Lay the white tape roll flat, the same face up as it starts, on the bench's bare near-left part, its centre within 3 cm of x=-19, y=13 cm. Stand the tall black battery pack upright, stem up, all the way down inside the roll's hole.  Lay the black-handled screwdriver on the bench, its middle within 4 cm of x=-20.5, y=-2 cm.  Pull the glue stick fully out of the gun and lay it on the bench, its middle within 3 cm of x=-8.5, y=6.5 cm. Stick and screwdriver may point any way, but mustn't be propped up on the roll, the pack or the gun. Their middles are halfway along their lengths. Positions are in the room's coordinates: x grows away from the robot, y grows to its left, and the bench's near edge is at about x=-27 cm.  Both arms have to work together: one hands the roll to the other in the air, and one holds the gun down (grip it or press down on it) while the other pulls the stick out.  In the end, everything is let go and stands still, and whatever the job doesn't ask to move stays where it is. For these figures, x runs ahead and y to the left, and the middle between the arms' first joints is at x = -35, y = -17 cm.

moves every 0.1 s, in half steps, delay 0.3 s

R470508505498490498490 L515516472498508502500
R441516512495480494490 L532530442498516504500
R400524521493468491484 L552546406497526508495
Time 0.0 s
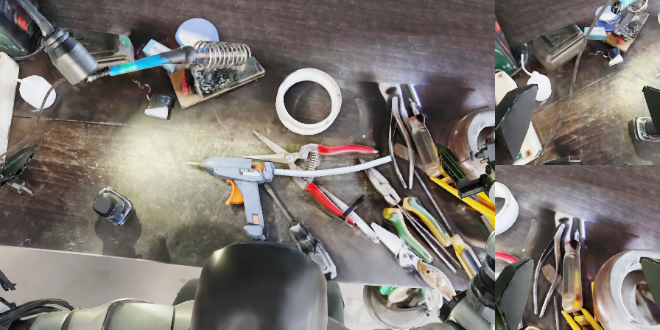C580 R580691293474561575596506528082e577683229 L425671292547559566582497443082e423665227

R376530525491460489489 L567550390499534510495e524538401
R364536524491456489483 L571564394499532512495e537534396
R362540525489454487488 L577568407501532510500
R364540524489454487484e472494557 L567570445505522506500
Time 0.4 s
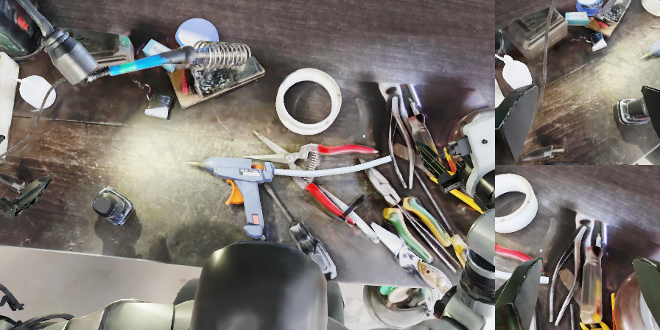C580 R568693295466563570591505540067e576684232 L430678281552561560577496437079e425670219

R364542524488454485489 L555576468500514504500
R367544518487456489491 L531550489498508502500e521498468
R371542520487456489500 L515524494e506478477
R395534517489464489500 L508504497
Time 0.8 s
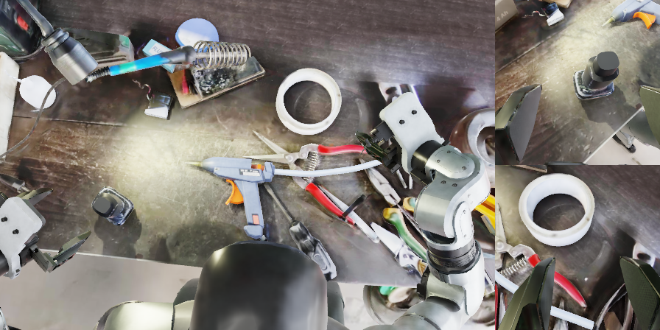C580 R545699300454569556578501563047e570684241 L442690266557563552568499427076e432677204

R413530513493470491500 L506498501
R450518507495482494500 L504500500
R476506504500492496500 L504500498e499484492
R494496503 Le499484492
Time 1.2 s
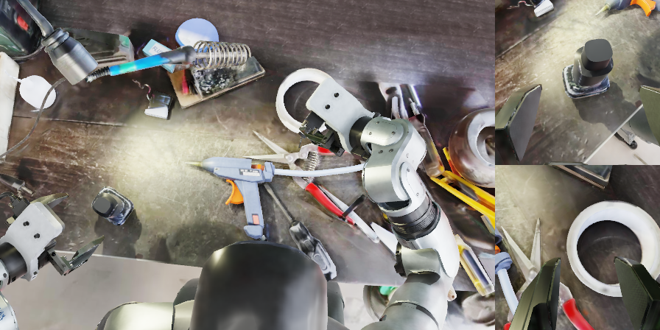C580 R524705303447576539561502580041e563683251 L444695265557565551566500425076e434676200

R494494503
R494492503
R494492505
R494492503
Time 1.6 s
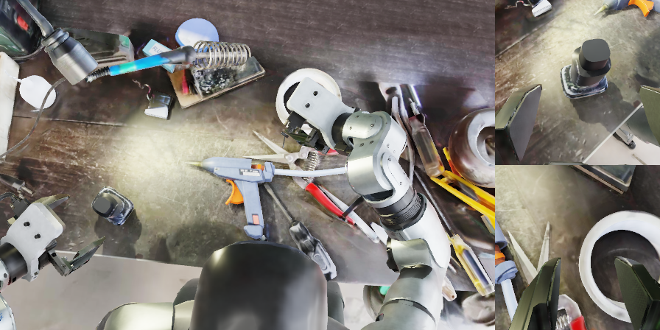C580 R520708304447578534557502582041e560682253 L444695265558565550566499425076e434674199

R496494502
hold
hold
hold
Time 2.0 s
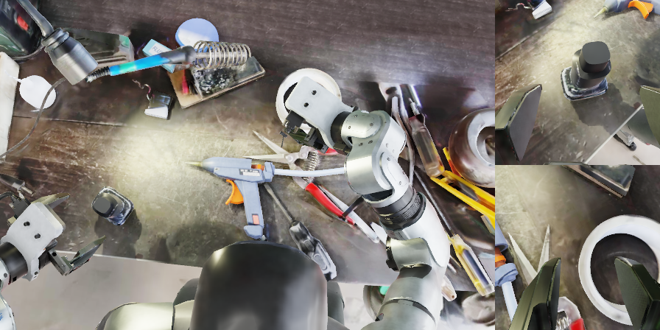C580 R520707304447577535556501583041e560682254 L445695265558564550566499425076e434674199

hold
R492520505 L511516511500500500493
R485540512 L525530524500498500493
R487554511 L531536529500498502490
R499554508 L529538525498498502493
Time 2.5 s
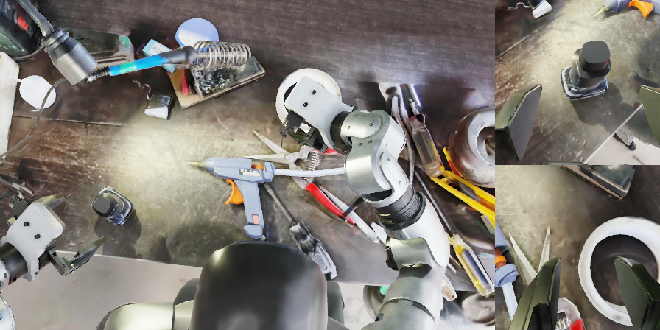C580 R519707304447577535556501583041e559682253 L445695265558564550566499425074e434675200

R504544504 L522532520498498502495
R502536502 L518526516
R502522500 L509516509
R500512498 L504508504
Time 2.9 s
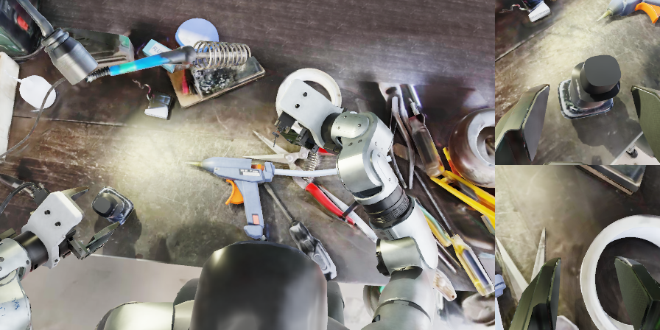C580 R517715306446577535556502583041e557686252 L449700270558563551567499426063e434677201

R502506498500498500460 L500502502500500504460
R502506498500498500460 L500500502502500504460
R502504498500498500474 L498500502502500502460
R502506498498500500487 L498502500500500502460
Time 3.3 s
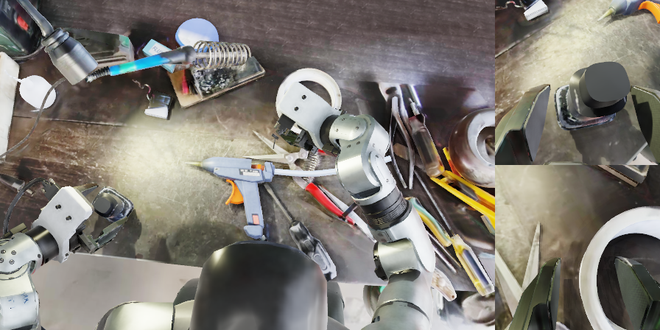C580 R517718306446577535556501583034e557687251 L451703271558564551567498426056e434678203

R502504498498500500487 L498502500500500502460
R504504498498502500487 L498500500500500502460
R502504498
R502504498
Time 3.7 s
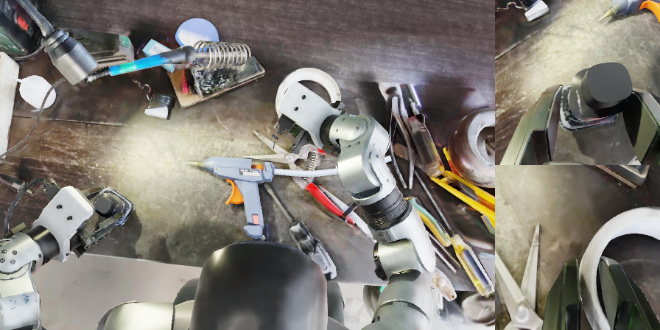C580 R517718306446576535555501583014e557687251 L451703271557564551567499426043e434678203

R502504498
R502504498
R502504498
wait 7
R502476498 L509484505500504500490
R500448498 L517468512500506500490
R488430481500488500490 L539468522502514498490
R471420471506476501490 L555476528504520496490
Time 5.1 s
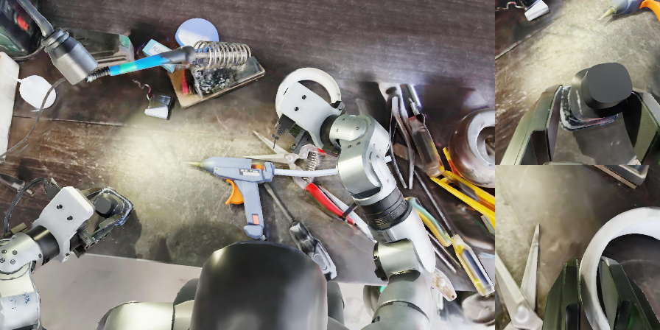C580 R518717306446576535556501583014e557687251 L451703271557565551567500426043e433678203

R461440450506464501490 L557498528502520496490
R451456437506458501490 L555512522499518494490
R448466429506454501490 L537522512497512494490
R448470425506452501490 L523526506498508496490
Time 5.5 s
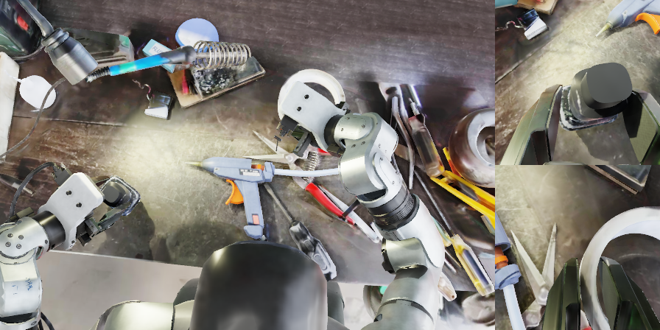C580 R517710302446578530552503585014e559683253 L456699275559565548562502422043e430677209

R452474429506454501490 L510518503
R455474432506456501490 L506506503
R469480457506470501490 L504502502502502498526
R484484482506484501490 L504502502502500498526
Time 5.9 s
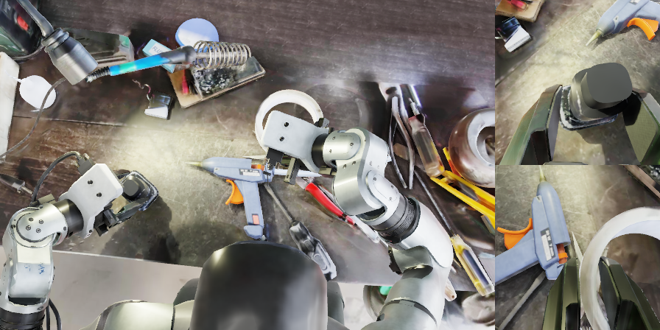C580 R510705289439578517530503595014e561682253 L461702277563565543557499418043e429678213

R494486499506494501490 L504500502500500498522e498492498
R494488503506496501490 L504498502e496492498
R494488505506496501490 L506498499
R494488505506496501490 L504496500
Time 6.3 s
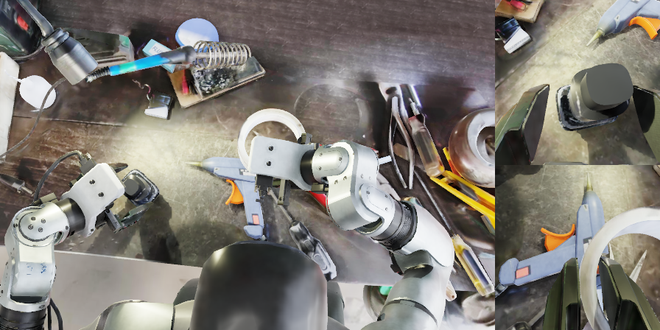C580 R506704282437577508517504599014e561682253 L461703278562565543557500418065e429678213

R494490505506496501490
R498492502 L502464500509498489500
R498494502 L502430502516494480500
R500496502 L530408517519502474500
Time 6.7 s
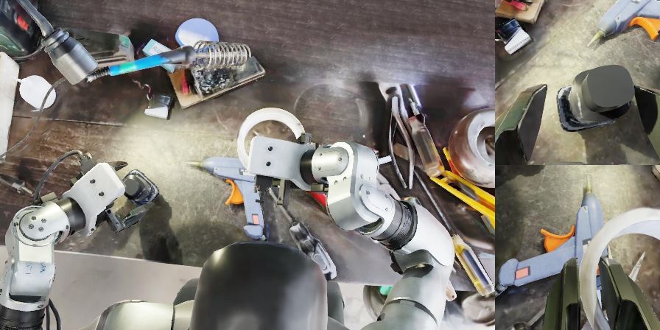C580 R505703282437577508516503599014e561682253 L462703278563565543557500418067e429678213

L558406534517512474500
L592446551508524485500
L607488557497530494500
Re508490501 L606520555488528503493
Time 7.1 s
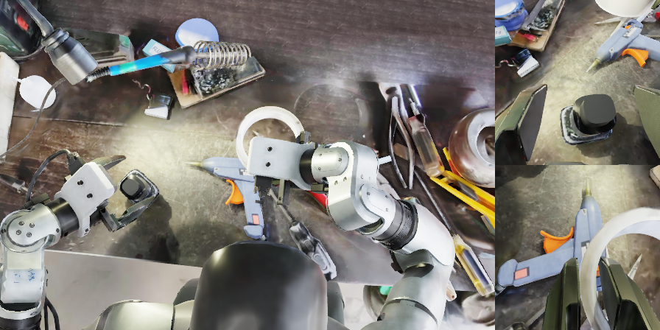C580 R505703282437577509515501599014e561681253 L465692280570553549557501418067e429678215

Re508490501 L596530550485524508493
L583534544481518514489e517452609
R496502496 L575536540482514520492e533466607
L573542541479510526489
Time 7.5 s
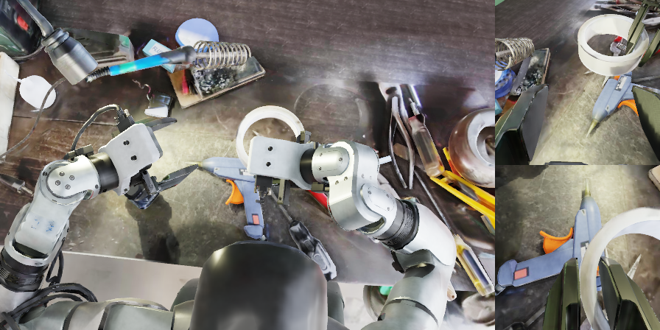C580 R505702283437577509515501599014e561681253 L483685291579548538541505409063e427675236

L575546544477508531492
L565546547480506536489
L552542553484502536493
L524530538491498525500
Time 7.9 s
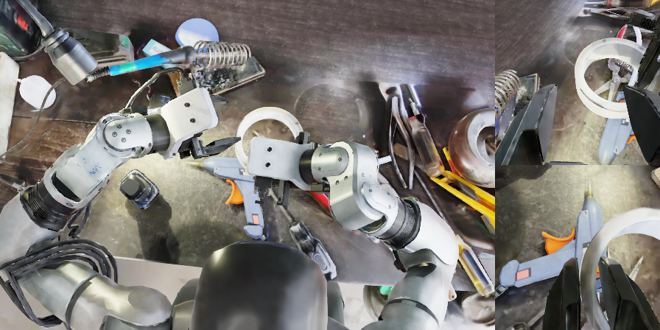C580 R505702282436577508514501599014e562680254 L500686299579556526529503404049e434669256

L502518522495496515500
L489504511501496506500
L497492508
L499490508
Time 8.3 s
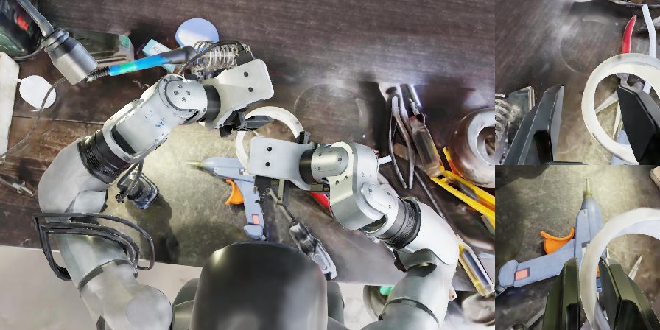C580 R505703282436577509515501599014e562680254 L509692305569570517526498404041e447667270

L499488510506498501500
L499490508
L501492506
L500498502
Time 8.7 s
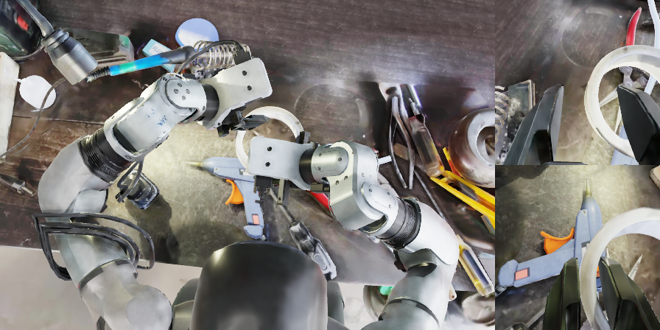C580 R505702282437577509515501599014e562680254 L508693306568571517527498404041e447667270

hold
hold
hold
L514516497
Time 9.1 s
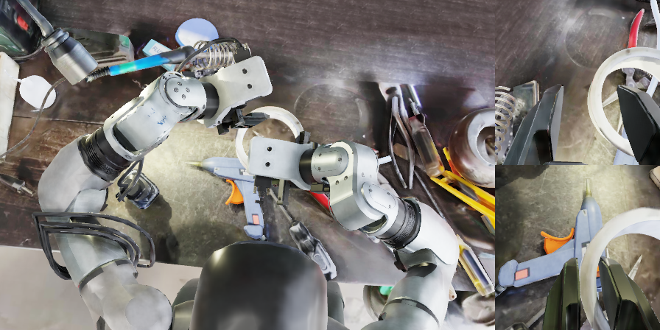C580 R505702282437577509515501599014e562680254 L508692306567572519527499404041e447667270

L525532493
L521544494
L510544497
L502540500
L504532498
L504518500
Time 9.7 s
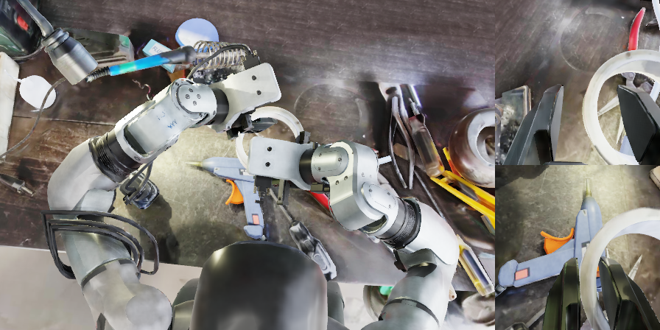C580 R505702282437577509515501599014e562680254 L511697305568571519528499404041e449670270

L502510500
L502506498500500500460
L500504498500500500460
L500504498498500500473
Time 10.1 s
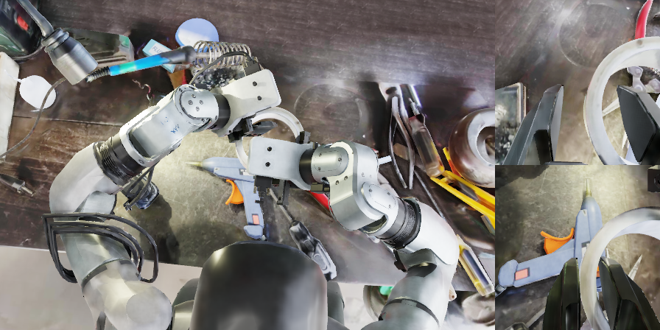C580 R505702282437577509515501599014e562680254 L511701306568571519527500404041e448673269

L498504500498500500486
L498504500498500500486
L498502498500500500486
hold
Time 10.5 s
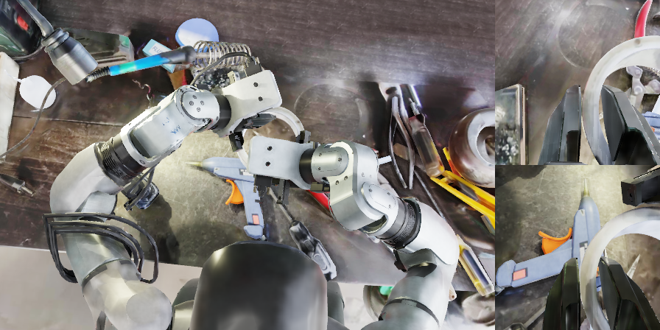C580 R505702283437577510516500599014e562680254 L512702305568571519527500404015e449673269

hold
hold
hold
R500500500500500500527
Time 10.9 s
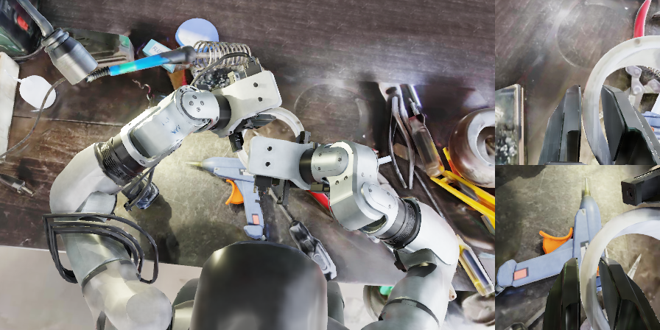C580 R505703283437577509515501599014e562680254 L512702305568571519527499404015e448673269

R500500500500500500527
R500500502500500500521
L508496497
L506496499
L506496499
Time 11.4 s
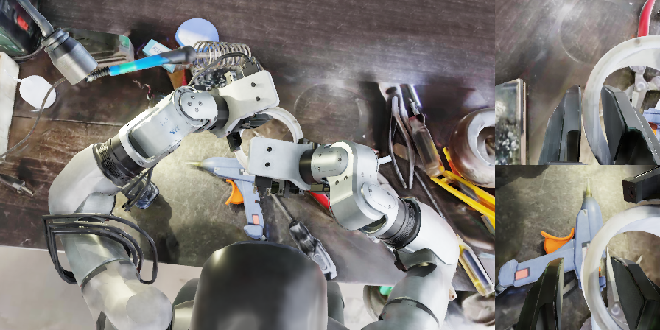C580 R505702282437577509515501599037e562680254 L511703306567572520528500404015e448673269

L504496500
R506474499
R512446499
R541444486499482494500
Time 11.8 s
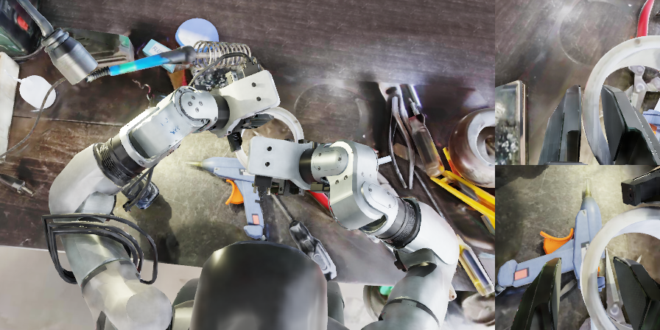C580 R505702282437577509515501599039e562680254 L511702305567571519528500404015e448673269

R565460471499462486500
R576486462500448482500 L477480490502496496490
R568498461500442484500e559448464 L452458481503492490490
R564510461500444484500e549454465 L420432466506488481490
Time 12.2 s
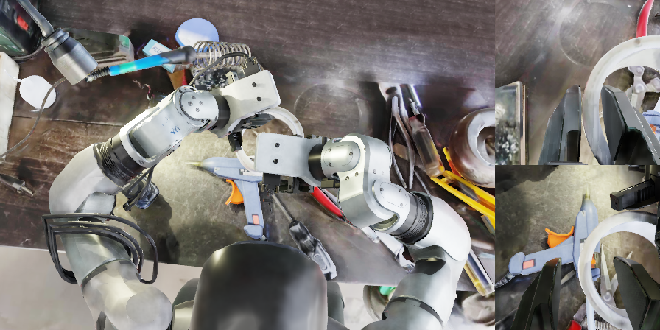C580 R510695282439579506510500600039e565674255 L511702305567571519528500404015e447673269

R560512461498448484500 L409414457508486477490
R531510473497466492500 L405410458510484477490
R515506488498484496500 L415412459512486477490
R504504498e508480495 L422432466510486483490
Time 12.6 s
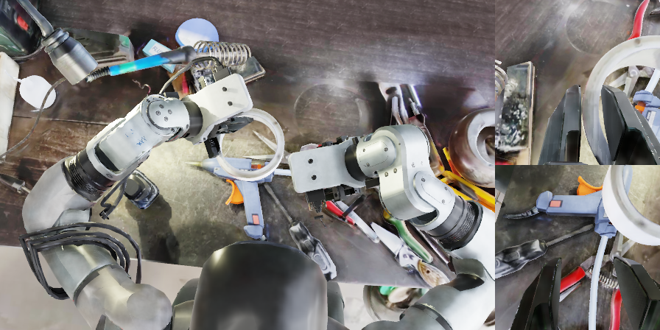C580 R523694276449585490479499598039e575665250 L500696302570567525534500406015e439671262

R504504500e508474495 L429440475513484487490e472496423
R502502496 L418450483513478491490e485530431
R498504496 L394466483512470497490
R502500500 L363482480509460505490
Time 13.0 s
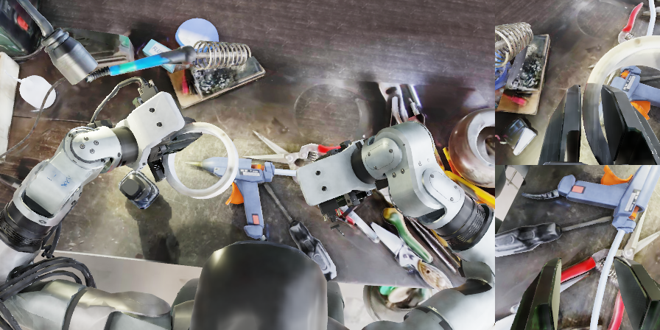C580 R526695274454587484468500595039e577663248 L483687295572560534545497411015e426665244

Re506474495 L351486477507458505490
Re506468495 L342490474505456506490
L342492472505456506490
R498504496 L344496470503456506490
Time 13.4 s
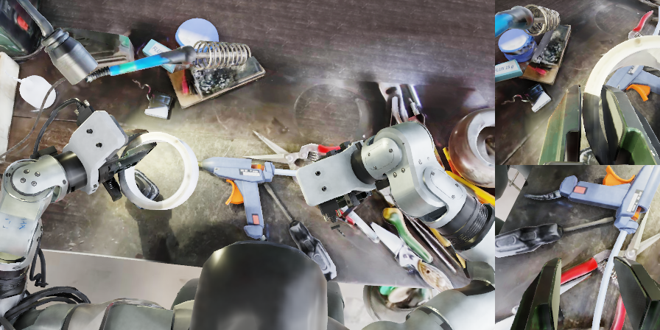C580 R526695274453587483468501595039e577661248 L466683290568555547559496419015e425672230

L346502468499456506490
L378546471489466513490
Re502476498 L410586471480474518490
Re502474498 L458616478474488517490
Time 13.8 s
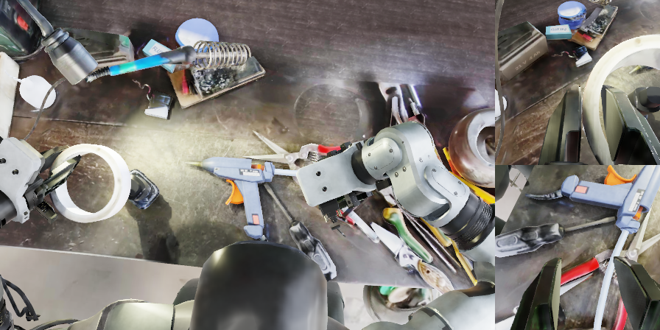C580 R526696273453587482468502595039e578657247 L440682285554555564577498437015e426674218

L482624484472496517490
R498504498 L497616488477500512490
L501606488483500510490
L503590488488500505490
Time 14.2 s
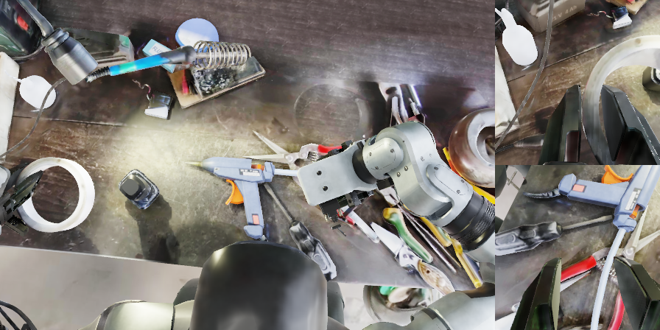C580 R526695274454587483468501595039e578655247 L426694282540563566586500448015e428676212

L503578488490500505490
Re502482498 L501562488492500503490
Re502480496 L499550488492500503490
L497532488494500503526
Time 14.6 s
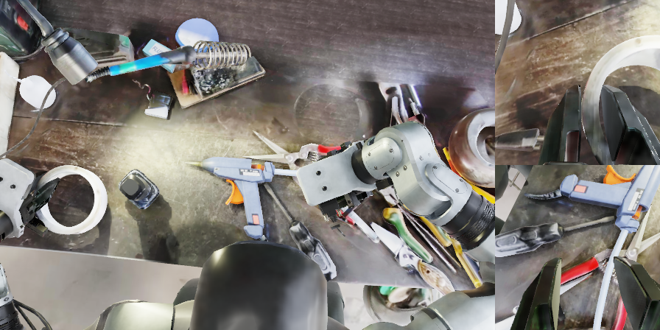C580 R526696273453587482468502595039e578655247 L427710282538568563586500448015e430680212

R500504496 L497520488494502503526
L497512488494500503521
L497512488494500503500
L497510488494500503500
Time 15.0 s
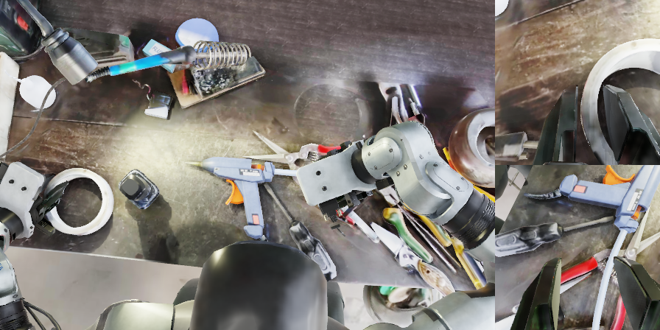C580 R526695273453587482468502595039e578652247 L427716282538568562586500448028e431683212

L499510488494500503500
L499508490494500503500
L499504494
L498504496
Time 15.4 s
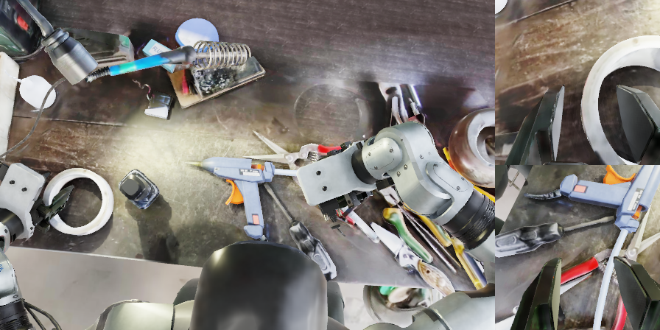C580 R526696273453587483468502595039e578652247 L427717281538569562586500448040e432683211

hold
hold
hold
hold
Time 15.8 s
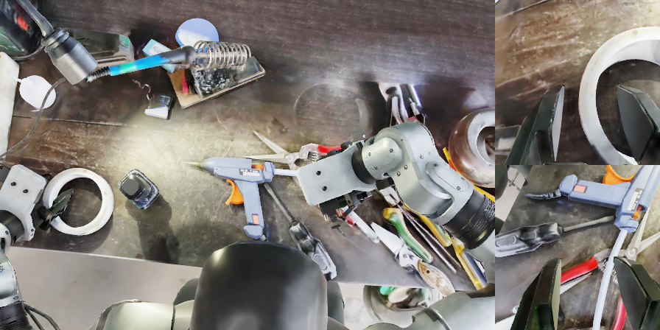C580 R526695274453587483468502595039e578652247 L427718280537570560585499448040e431682211

R501506486504470500500 L500464498
R503514472506440499500 L502430496
R506520463508416497506 L535396486506522495506
R508522463508412497506 L570386477509542489506
R508522463508410497507 L601400467513560487518
R508522465508412497500e477500527 L617416464515566486515
R508522465508412495505e473484531 L611450470511550491523
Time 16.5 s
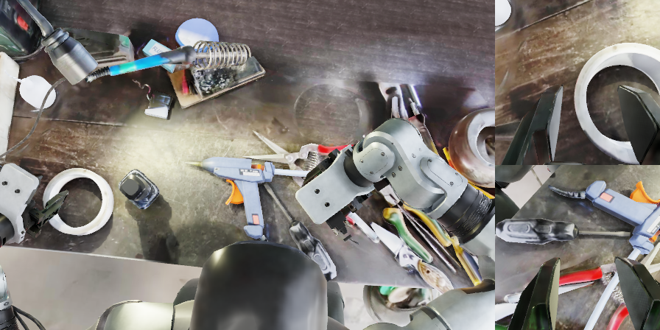C580 R526697269461587470438499578043e577654249 L429707278540571557582500443044e429677210

R510522463508412495500 L600474477507528493516
R512526459506412495505 L563492487502510496509
R512524461506410495500 L529496493e501490492
R510524463506410495500 L508498499e497486494
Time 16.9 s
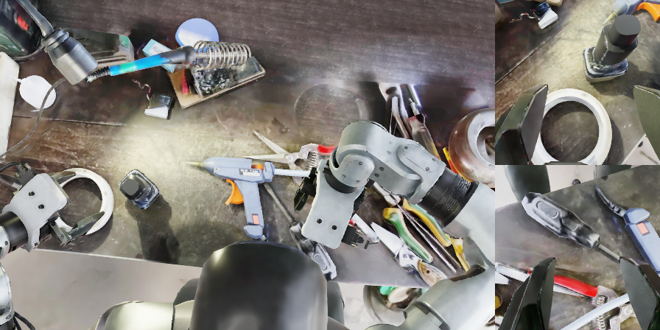C580 R526700264481590460407496536049e572654254 L447695273561566545559501419070e429674208

R510524463506410495500 L504496500
R512524463506412495500 L502494502
R512522461508412495500
R509516473504442496500
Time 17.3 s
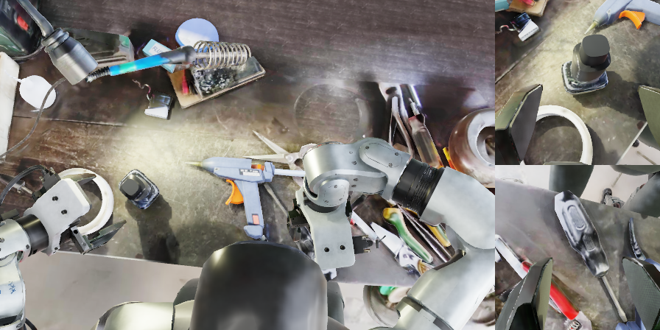C580 R527703257504592460401497483053e566653259 L453695271562566543556500417074e429673207

R507510487502472498500
R506504497500494498500
R502502498
hold
